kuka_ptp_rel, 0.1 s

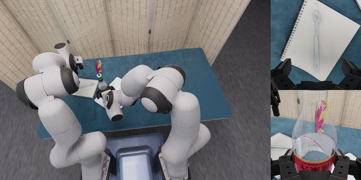R joints 29 22 22 -132 -142 129 110, 463 200 159, 87 35 -33, 37 -93 0, 57. L joints 18 20 -3 -117 2 137 44, 577 408 142, 0 0 -100, -97 -26 0, 85. Camera -166 -17 1122, 52 -1 -85, -5 -100 -2

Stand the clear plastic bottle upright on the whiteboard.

R: PTP_REL {A1 0.02, A2 0.27, A3 0.00, A4 -0.02, A5 -0.14, A6 -0.27, A7 0.14}
R: GRIP(29.9)
L: GRIP(85.0)
